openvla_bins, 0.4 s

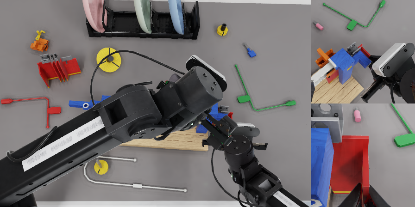R 212 70 819, 3 -54 84, 100 8 1, 4. L 108 12 584, 54 -4 84, 67 62 -40, 85. Camera 853, 4 -42 -91

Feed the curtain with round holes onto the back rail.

122 128 128 128 128 128 0 128 128 128 128 128 128 255
